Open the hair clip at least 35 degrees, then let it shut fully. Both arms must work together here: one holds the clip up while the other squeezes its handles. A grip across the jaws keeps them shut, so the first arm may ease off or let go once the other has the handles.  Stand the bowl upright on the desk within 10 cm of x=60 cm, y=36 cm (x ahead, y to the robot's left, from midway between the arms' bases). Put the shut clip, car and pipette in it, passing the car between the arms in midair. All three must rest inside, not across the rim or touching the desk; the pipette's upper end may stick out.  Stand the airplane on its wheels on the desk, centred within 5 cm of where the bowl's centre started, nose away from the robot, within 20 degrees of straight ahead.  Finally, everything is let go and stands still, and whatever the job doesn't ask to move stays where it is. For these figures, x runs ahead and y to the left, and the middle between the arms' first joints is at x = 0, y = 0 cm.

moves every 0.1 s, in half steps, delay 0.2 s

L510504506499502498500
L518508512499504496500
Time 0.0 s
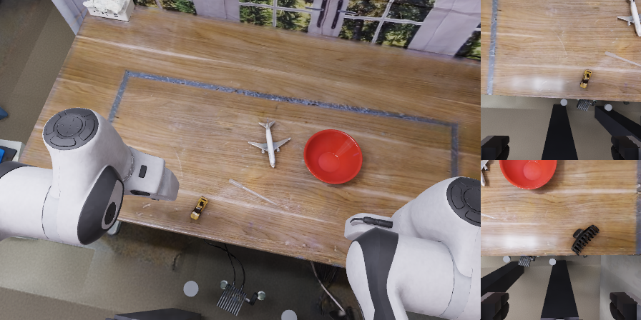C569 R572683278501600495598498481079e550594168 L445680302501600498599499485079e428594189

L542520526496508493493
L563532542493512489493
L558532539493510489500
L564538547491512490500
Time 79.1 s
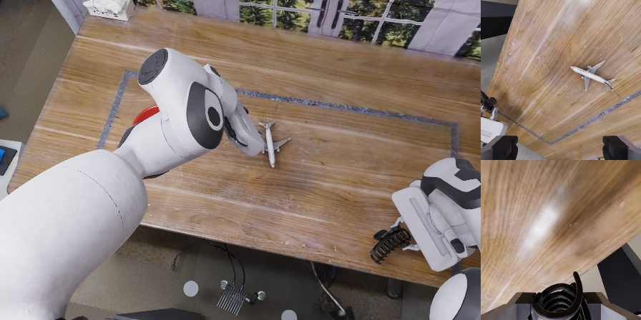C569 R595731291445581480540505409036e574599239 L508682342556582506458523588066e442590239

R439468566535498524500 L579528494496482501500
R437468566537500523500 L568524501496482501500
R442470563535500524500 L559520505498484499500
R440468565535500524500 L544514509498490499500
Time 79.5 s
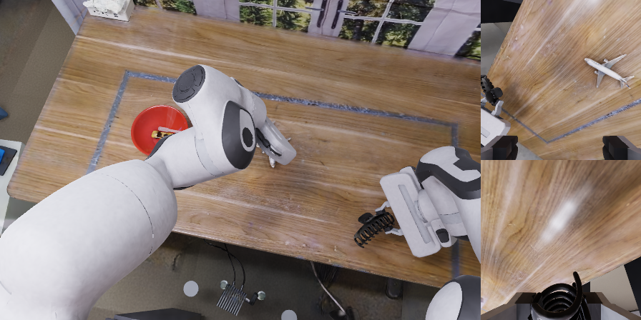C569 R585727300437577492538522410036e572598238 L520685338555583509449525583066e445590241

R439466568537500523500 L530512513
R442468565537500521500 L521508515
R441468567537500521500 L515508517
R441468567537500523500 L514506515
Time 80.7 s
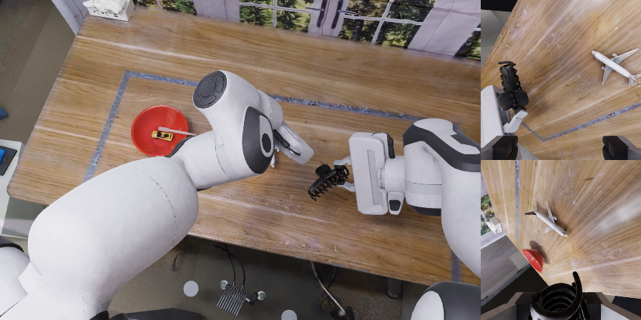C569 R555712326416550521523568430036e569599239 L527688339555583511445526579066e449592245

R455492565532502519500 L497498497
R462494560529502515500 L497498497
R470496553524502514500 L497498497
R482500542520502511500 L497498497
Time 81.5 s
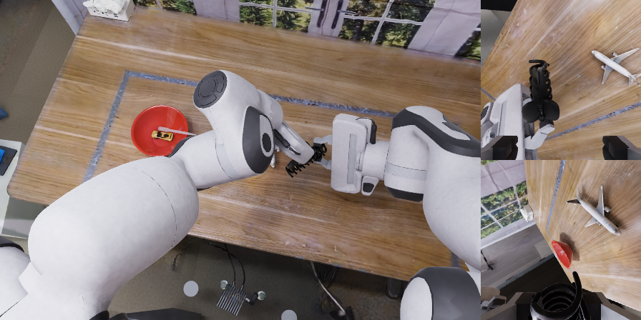C569 R543707338410533529512583445036e568602244 L527688339555583511445526579066e449592245

R490504532514504507500 L497498497
R489504530514504507500 L497498497
R491504529514504507500 L497500497
R496506526512504505500 L497500497
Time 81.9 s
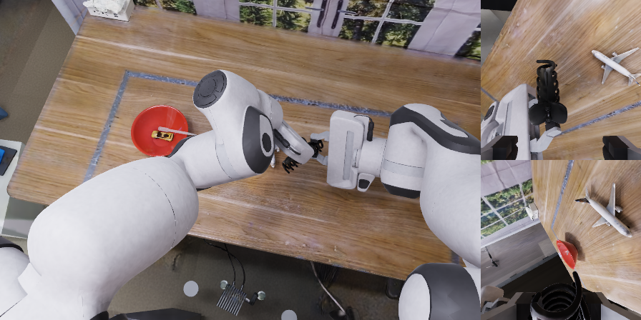C569 R541706340409529530510585448036e568602246 L527687339555583511445526579066e449592244

R499508521512502505500 L497502497
R503508518509502504500 L497502497
R505510517509504504500
R505510517509504502500
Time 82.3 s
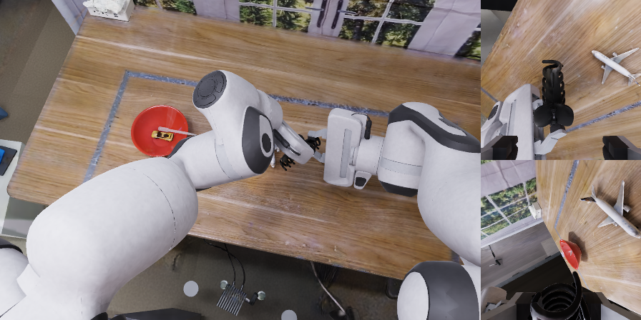C569 R539705342409528531509586450036e568603246 L527687339555583511445526579066e449592244

R505510517509504502500
R504510514507502502500
R504508509
R503504505
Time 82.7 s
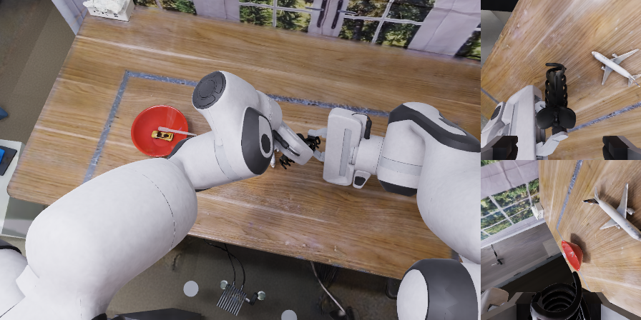C569 R539706343409526532508587452036e569604247 L527688339555583511445526579066e448592244

R503498503
R502496499
R502494499
R501496498
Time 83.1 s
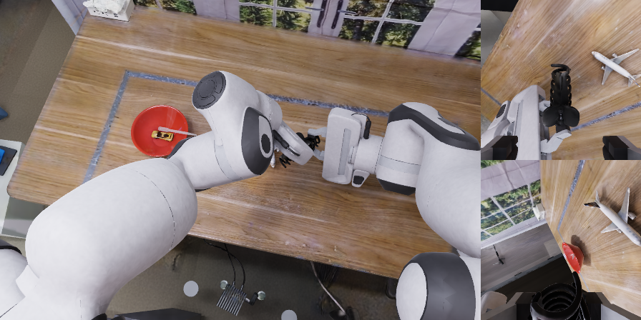C569 R539707344409525533507588453036e569605249 L527687339555583511445526579066e448592244

R501496496
R499498496
R499498496
R499498496
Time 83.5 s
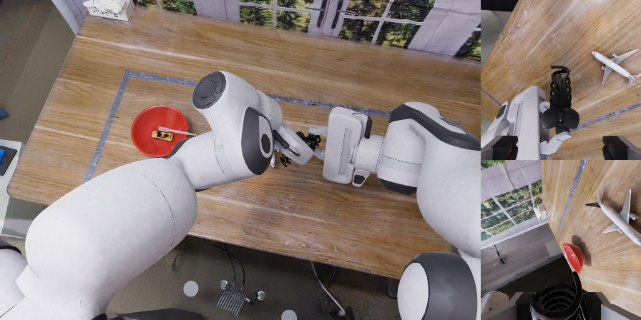C569 R540707344409525533507588453036e569605249 L527688339555583511445526579066e449592244

R499498496
R501498496
R501498496 L504506501
R501498496 L509512502502498501500
R501498496 L518528504
R501498496 L527540507504498501500
R501498496 L525540508
R501498496 L528544511
R501498496 L529542515504500501500
L529538517506502500500
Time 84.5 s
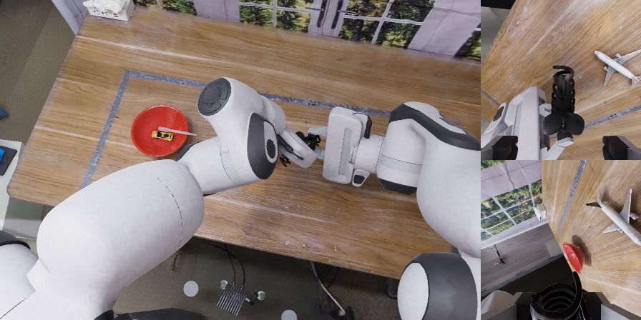C569 R540706344409525533507588453036e569605249 L529691338555583512444526578066e450592245

L530532519506502500500
L530528519506502500500
L528526520
L528524520
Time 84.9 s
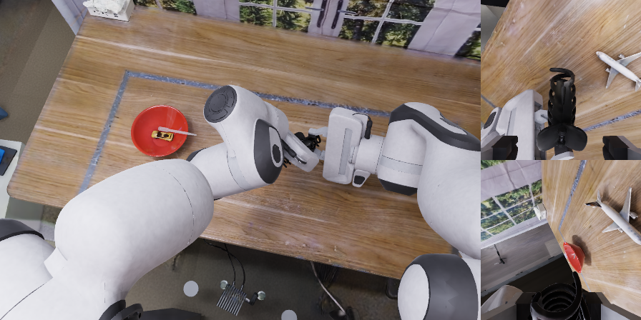C569 R540706344409525533507588453036e569605248 L531695338554583513443525578066e452594248

L526522520
L526522520
L526522520
L523518519504504499495
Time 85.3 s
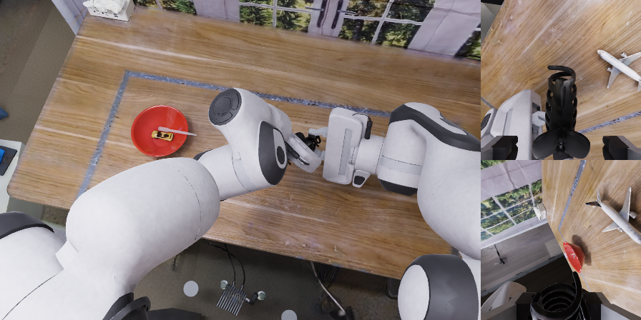C569 R540706344409525533507588453036e569604248 L532697338554583513443525578066e453595250

L521516517504504499495
L519512516504504499495
L517510516504504499495
L516508514504502499495
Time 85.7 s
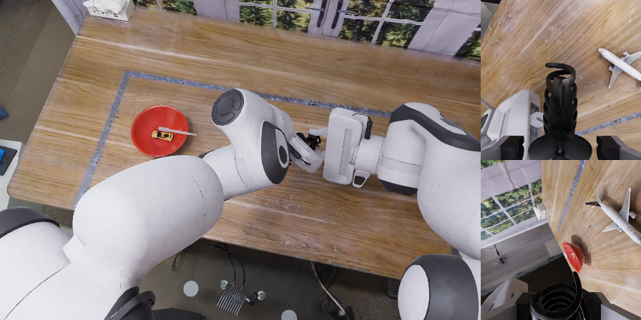C569 R540706343409525533507588453036e569604248 L533699339554583513443525578057e454595251

L516508514504502499495
L514508515504502501495
L509508512502502501495
L504506507502502501495
